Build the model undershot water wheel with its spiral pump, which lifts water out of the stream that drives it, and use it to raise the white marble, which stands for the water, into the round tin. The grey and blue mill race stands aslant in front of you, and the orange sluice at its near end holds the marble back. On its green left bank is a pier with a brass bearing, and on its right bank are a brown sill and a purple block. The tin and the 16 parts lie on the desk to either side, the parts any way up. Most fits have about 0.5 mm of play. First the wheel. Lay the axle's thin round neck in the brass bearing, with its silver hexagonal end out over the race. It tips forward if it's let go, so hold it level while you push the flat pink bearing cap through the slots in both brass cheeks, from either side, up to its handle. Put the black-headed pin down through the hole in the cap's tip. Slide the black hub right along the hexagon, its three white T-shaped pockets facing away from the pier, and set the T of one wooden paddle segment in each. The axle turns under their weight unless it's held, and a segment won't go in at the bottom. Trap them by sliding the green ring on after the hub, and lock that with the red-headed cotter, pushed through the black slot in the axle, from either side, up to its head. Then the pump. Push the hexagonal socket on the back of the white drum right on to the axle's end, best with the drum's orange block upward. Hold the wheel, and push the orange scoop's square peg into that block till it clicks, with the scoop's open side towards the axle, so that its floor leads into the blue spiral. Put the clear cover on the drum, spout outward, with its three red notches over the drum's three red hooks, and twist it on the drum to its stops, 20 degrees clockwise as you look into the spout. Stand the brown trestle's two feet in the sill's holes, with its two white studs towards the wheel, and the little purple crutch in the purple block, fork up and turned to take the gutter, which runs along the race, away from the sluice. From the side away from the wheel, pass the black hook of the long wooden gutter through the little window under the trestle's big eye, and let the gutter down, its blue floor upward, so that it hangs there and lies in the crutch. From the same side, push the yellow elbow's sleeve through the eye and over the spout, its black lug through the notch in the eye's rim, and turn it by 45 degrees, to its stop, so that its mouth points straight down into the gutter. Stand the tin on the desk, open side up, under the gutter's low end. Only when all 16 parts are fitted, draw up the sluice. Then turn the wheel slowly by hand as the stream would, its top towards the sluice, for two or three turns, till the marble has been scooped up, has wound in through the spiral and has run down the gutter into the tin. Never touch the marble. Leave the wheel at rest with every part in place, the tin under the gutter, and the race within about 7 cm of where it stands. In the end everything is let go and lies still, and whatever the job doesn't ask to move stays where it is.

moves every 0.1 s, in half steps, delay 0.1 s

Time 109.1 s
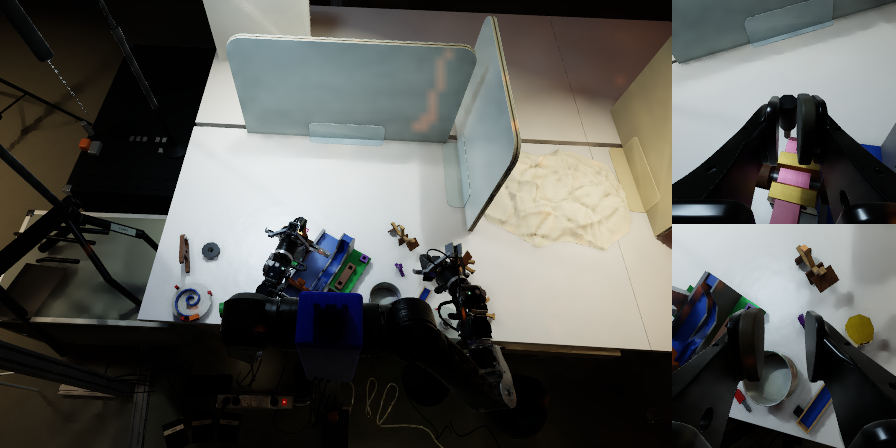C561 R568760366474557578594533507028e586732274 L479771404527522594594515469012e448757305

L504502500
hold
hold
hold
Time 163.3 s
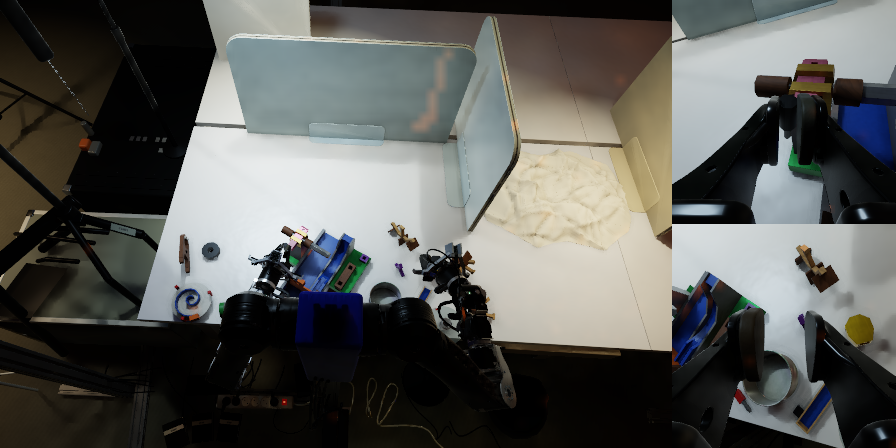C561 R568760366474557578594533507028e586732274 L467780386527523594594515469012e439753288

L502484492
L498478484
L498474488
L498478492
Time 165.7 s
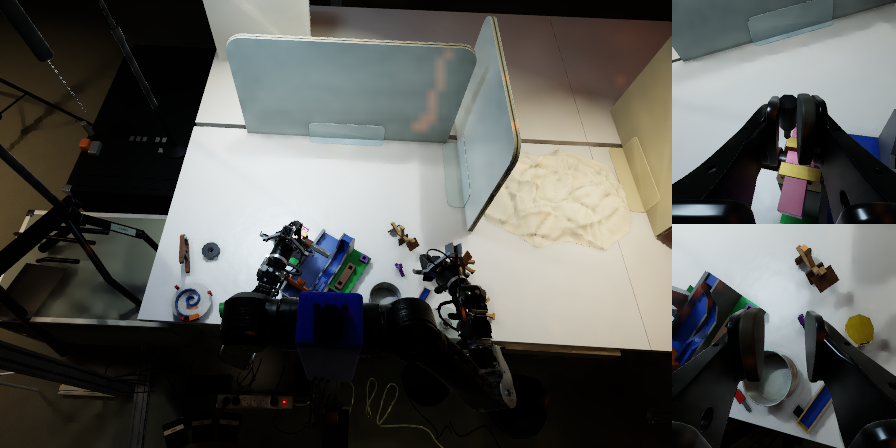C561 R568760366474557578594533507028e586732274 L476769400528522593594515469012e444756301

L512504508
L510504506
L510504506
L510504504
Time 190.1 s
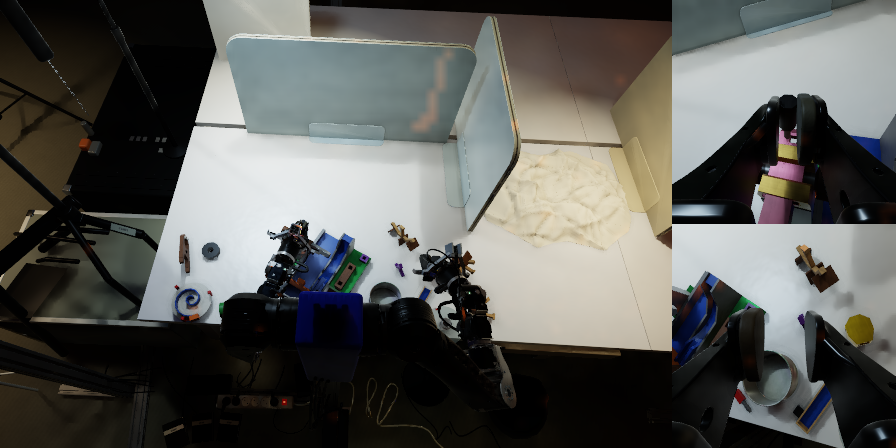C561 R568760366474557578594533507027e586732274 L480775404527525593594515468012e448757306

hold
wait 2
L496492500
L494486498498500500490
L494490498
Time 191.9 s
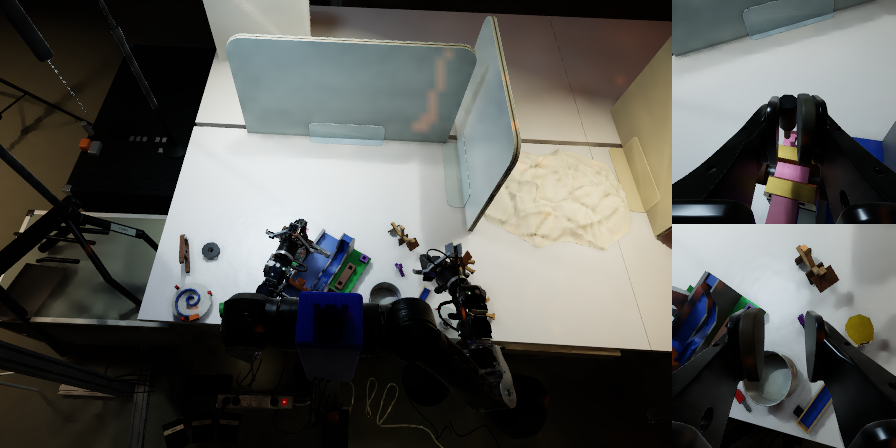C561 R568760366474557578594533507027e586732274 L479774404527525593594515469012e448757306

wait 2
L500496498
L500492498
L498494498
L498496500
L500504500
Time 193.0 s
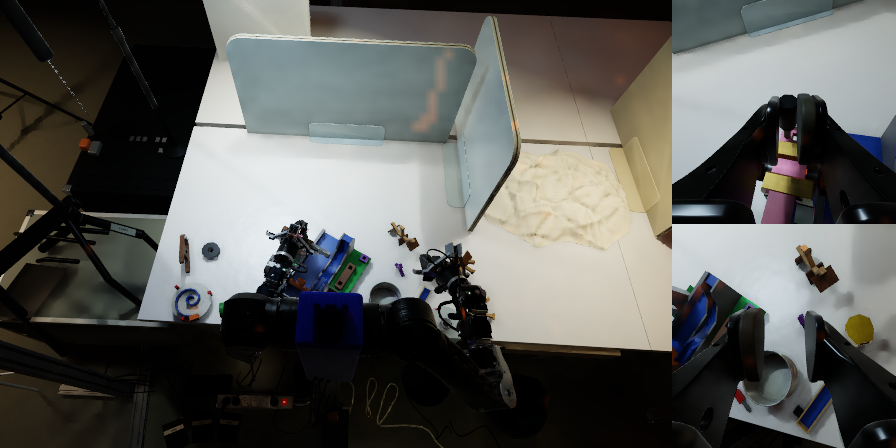C561 R568760366474557578594533507027e586732274 L479775403527525593594515469012e448757305

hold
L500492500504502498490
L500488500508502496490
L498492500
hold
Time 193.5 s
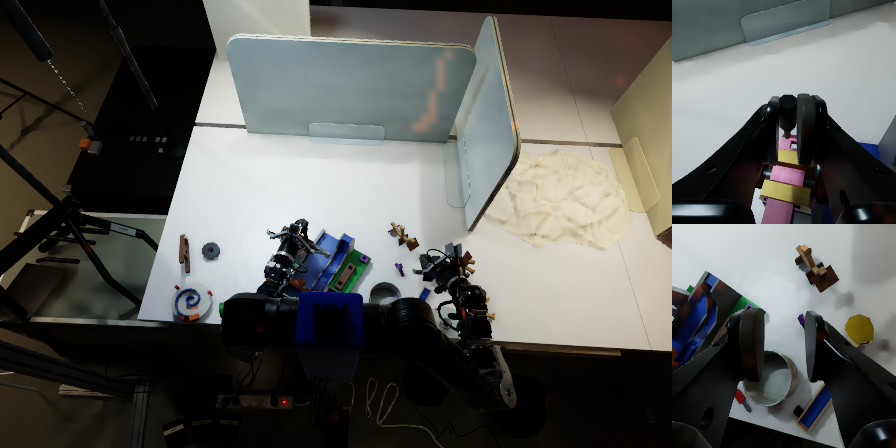C561 R568760366474557578594533507027e586732274 L480773403528521593594514468012e448757305

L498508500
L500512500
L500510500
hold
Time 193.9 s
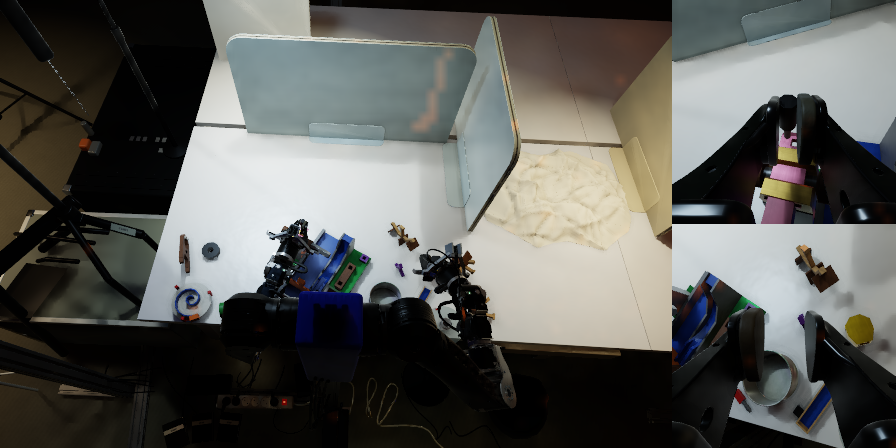C561 R568760366474557578594533507027e586732274 L479775403528522593594514468012e448757305

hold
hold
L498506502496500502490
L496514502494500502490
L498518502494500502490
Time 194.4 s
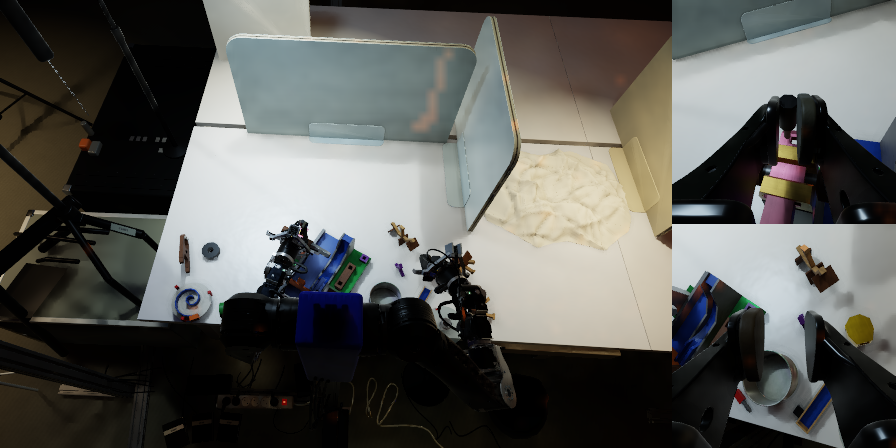C561 R568760366474557578594533507027e586732274 L479776403528523593594514468012e448757305

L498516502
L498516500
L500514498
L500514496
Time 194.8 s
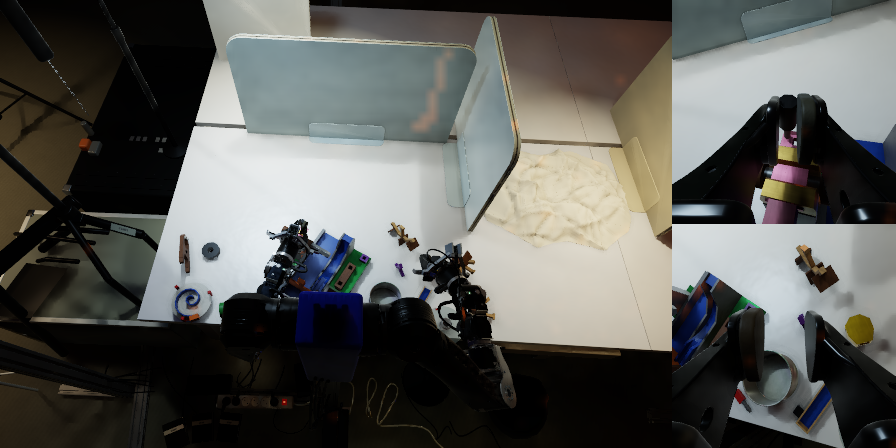C561 R568760366474557578594533507027e586732274 L479776404528522593594514468012e448757306

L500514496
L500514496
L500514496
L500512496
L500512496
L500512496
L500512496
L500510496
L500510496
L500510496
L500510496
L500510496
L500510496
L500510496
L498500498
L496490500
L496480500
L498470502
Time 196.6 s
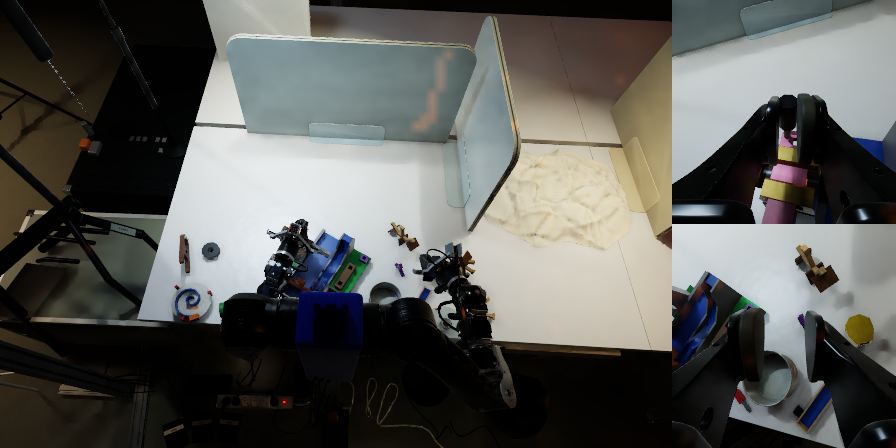C561 R568760366474557578594533507027e586732274 L479776404528525593594514468012e448757306

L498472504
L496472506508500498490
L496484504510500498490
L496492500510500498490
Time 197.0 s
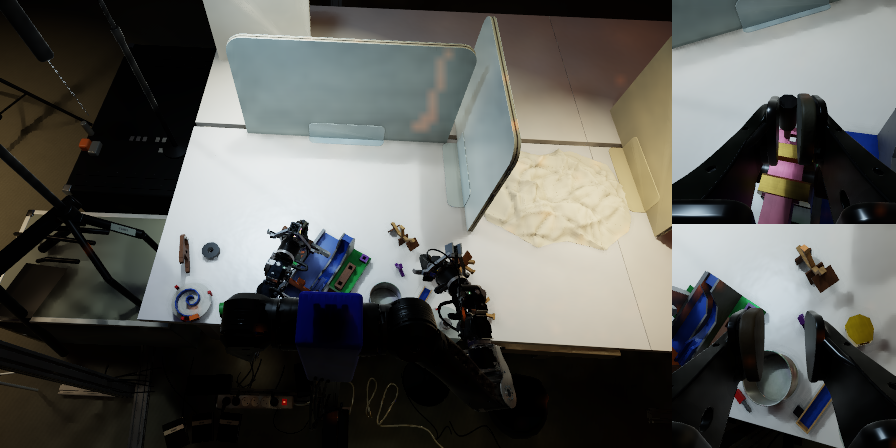C561 R568760366474557578594533507027e586732274 L480776404528528592593513467012e448757306

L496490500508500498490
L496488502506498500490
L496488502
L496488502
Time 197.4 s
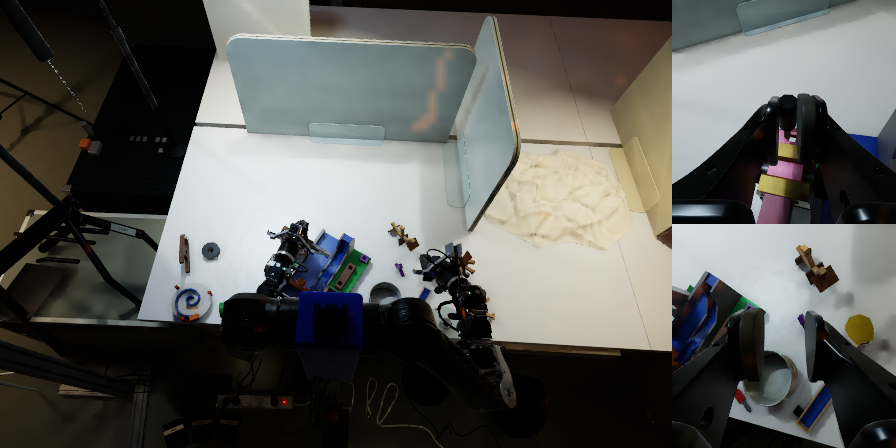C561 R568760366474557578594533507027e586732274 L480776403529526592593514467012e448757306

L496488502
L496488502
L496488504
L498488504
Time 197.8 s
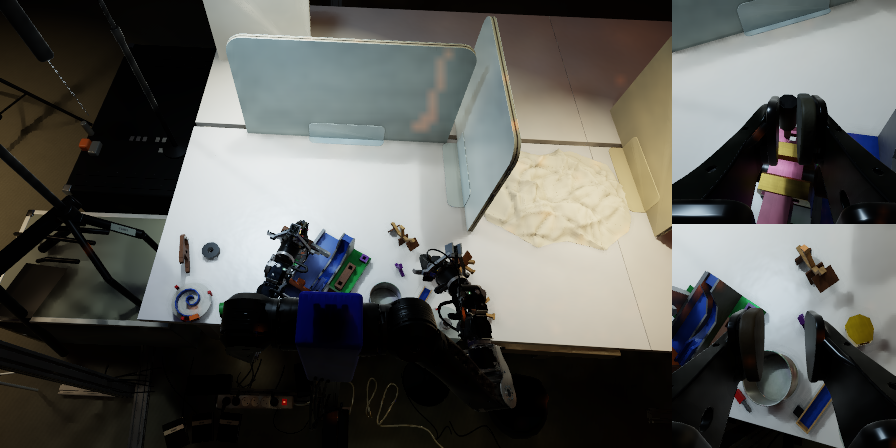C561 R568760366474557578594533507027e586732274 L480776403528526592594514468012e448757306

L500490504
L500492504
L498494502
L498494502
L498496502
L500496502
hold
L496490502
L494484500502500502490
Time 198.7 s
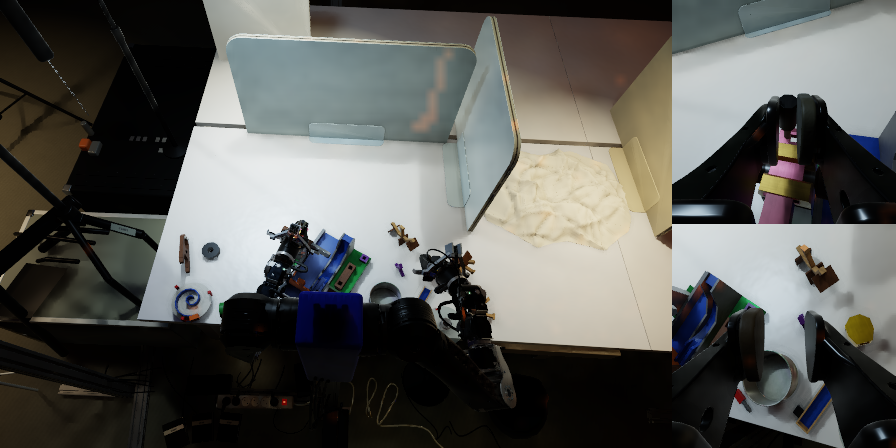C561 R568760366474557578594533507027e586732274 L479775403528525593594514468012e448757306

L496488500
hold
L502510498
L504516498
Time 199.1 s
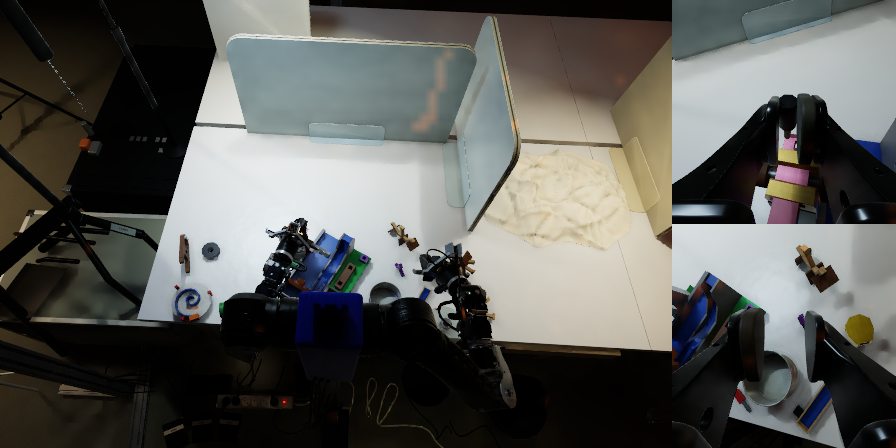C561 R568760366474557578594533507027e586732274 L479773404528524593594515468012e447757306

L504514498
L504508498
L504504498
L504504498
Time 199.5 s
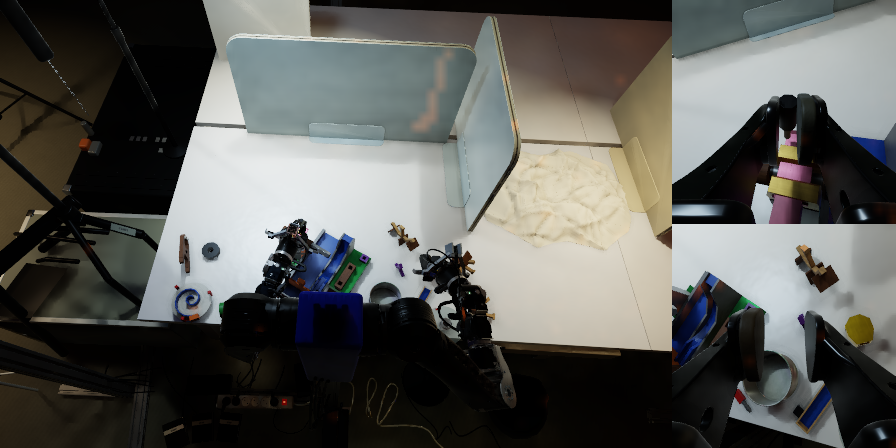C561 R568760366474557578594533507027e586732274 L479774404528524593594516468012e447757306

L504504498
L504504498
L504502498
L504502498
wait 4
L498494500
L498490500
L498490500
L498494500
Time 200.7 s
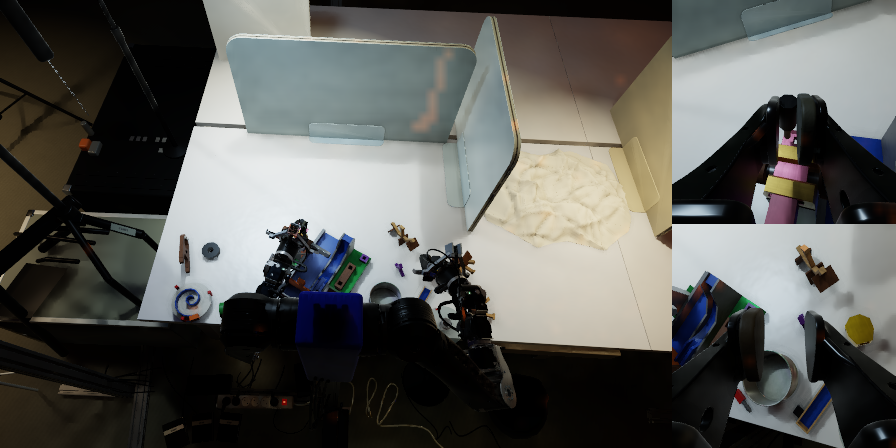C561 R568760366474557578594533507027e586732274 L479774403528524593593515468012e447757305

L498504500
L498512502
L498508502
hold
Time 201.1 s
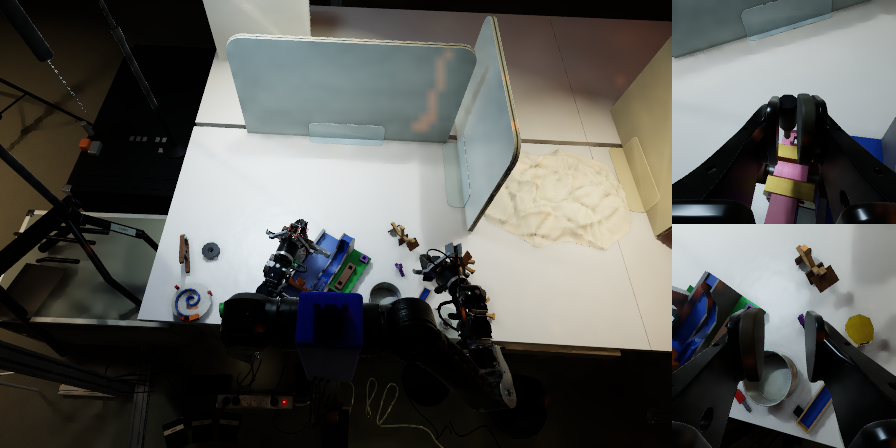C561 R568760366474557578594533507027e586732274 L479775403528525593594515468012e447757305

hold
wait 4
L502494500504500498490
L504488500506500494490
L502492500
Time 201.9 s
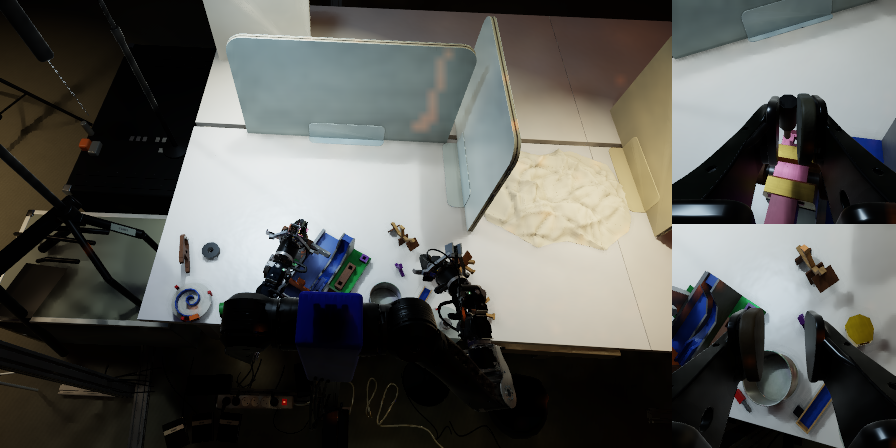C561 R568760366474557578594533507027e586732274 L479774403528523593594515468012e447757305

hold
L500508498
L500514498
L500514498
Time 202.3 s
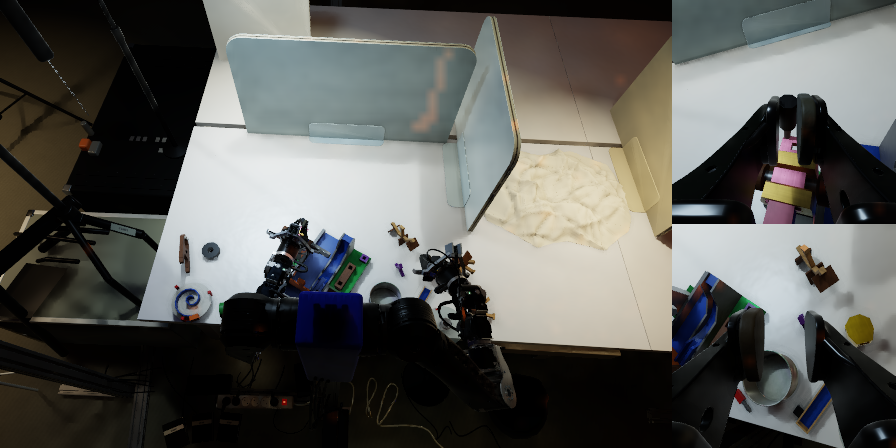C561 R568760366474557578594533507027e586732274 L480773404528521594594514468012e448757305

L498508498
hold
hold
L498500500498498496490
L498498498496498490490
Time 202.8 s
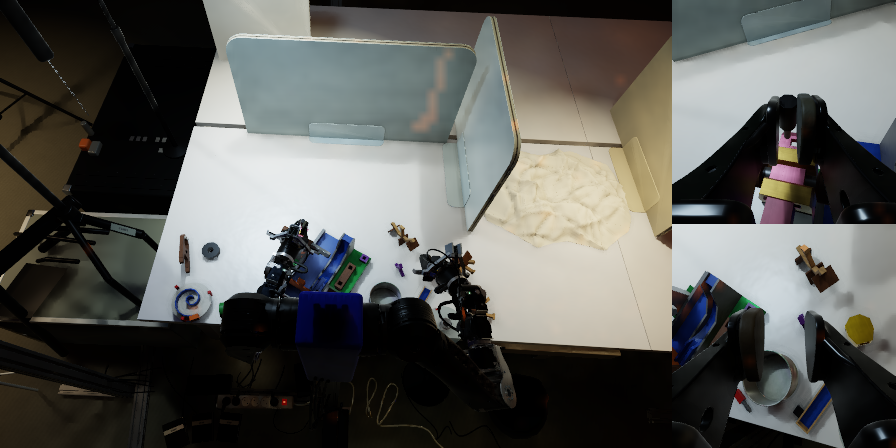C561 R568760366474557578594533507027e586732274 L480774403528521594594513469012e448757305

L498498498494498486490
L498496498494496486490
L498494500494496486490
L500496498494498486490
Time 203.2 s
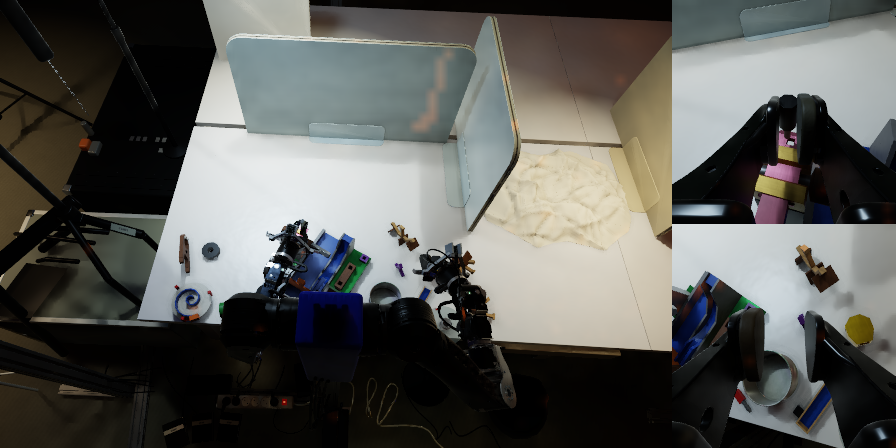C561 R568760366474557578594533507027e586732274 L479774403528522593595504470012e449757305

L498498500496498492490
hold
L500506500
L500512500
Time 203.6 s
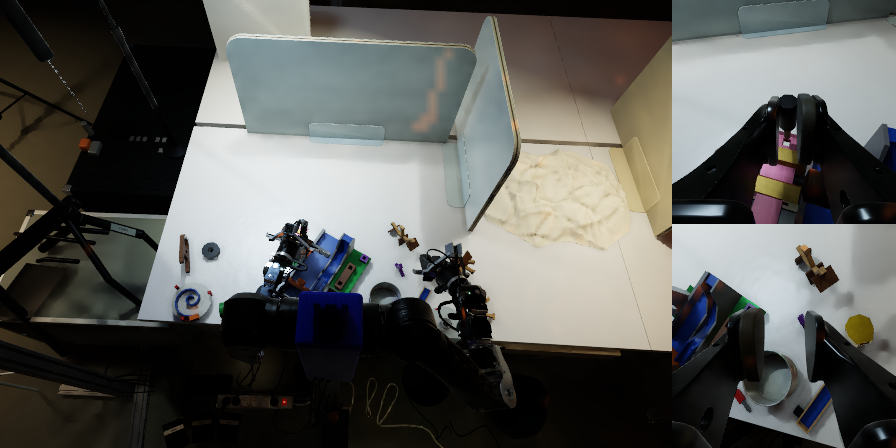C561 R568760366474557578594533507027e586732274 L480774403529523593596500471012e449758304

L500508500
L500504500e490498504
Le490498504
hold
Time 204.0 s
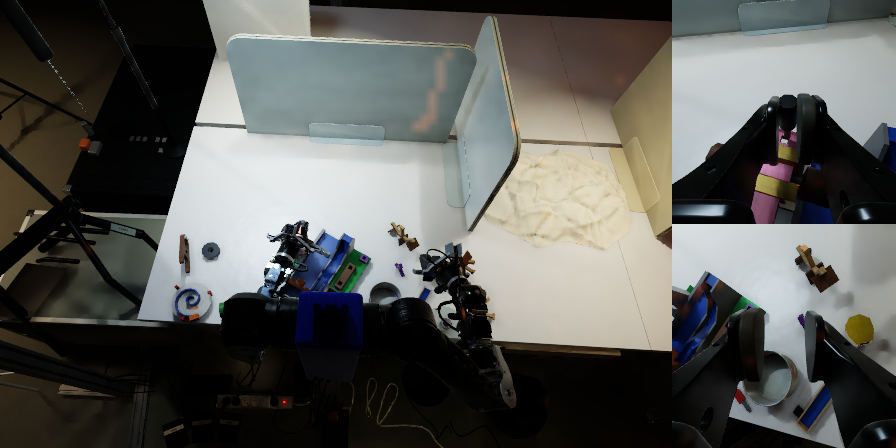C561 R568760366474557578594533507027e586732274 L480775403529523593596498471012e449758304

L496500502
hold
hold
hold
hold
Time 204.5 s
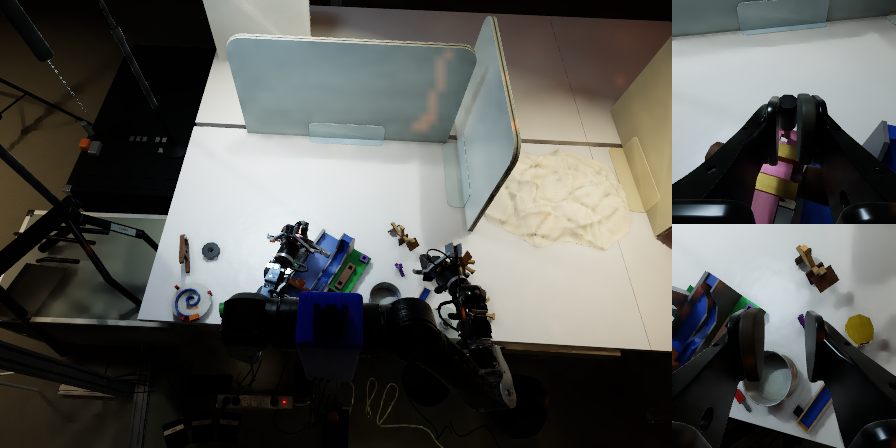C561 R568760366474557578594533507027e586732274 L480775403529523593596499471012e448757305

hold
L496492502
L492484502
L492486502
L496492502
L498506500
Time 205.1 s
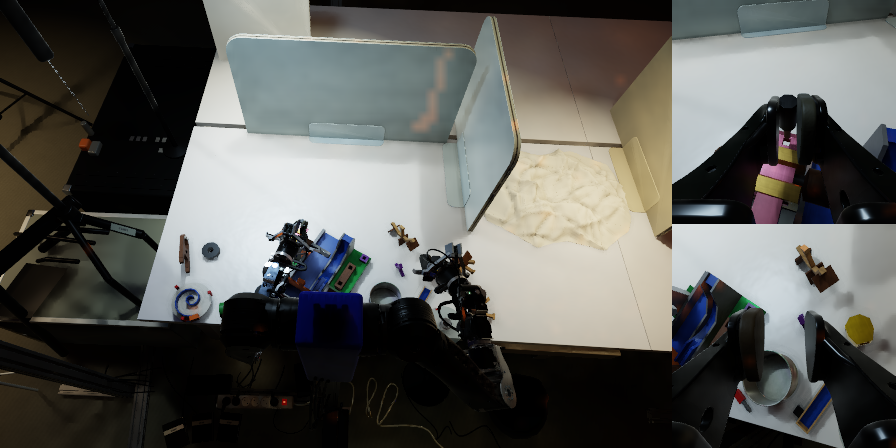C561 R568760366474557578594533507027e586732274 L479773403529523593596499470012e448757305

L502514500
L502510500
L502504500
hold
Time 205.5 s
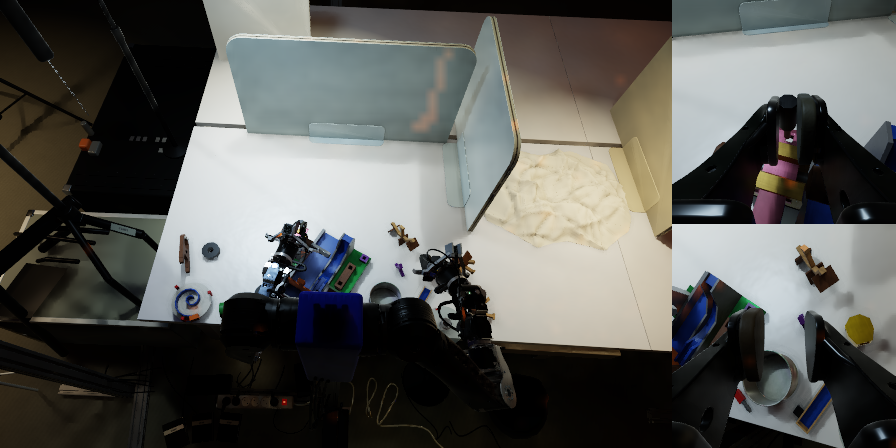C561 R568760366474557578594533507027e586732274 L479775403529523593596499471012e448757305

hold
L500492500
L498486500
L498490500
hold
L500508500
